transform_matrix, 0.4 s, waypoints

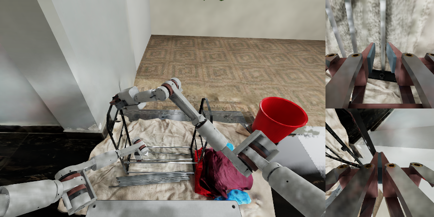R 635 232 561, 45 72 -54, 29 45 84, 0. L 627 159 43, 19 5 -98, -98 2 -19, 21. Base. Camera 113 1 1045, 71 0 -71, 0 -100 0
right matrix: -0.847 0.285 0.449 0.635 0.532 0.453 0.715 0.232 0.001 0.844 -0.536 0.561; gripper: 0.000
left matrix: -0.013 -0.981 0.192 0.627 -0.999 0.022 0.047 0.159 -0.050 -0.191 -0.980 0.043; gripper: 0.021
base: 0.000 0.000 0.000

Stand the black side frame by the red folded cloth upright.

right matrix: -0.847 0.299 0.439 0.635 0.531 0.480 0.698 0.231 -0.002 0.825 -0.565 0.556
left matrix: -0.014 -0.980 0.199 0.624 -0.998 0.025 0.055 0.162 -0.059 -0.198 -0.978 0.037; gripper: 0.022
base: 0.000 0.000 0.001
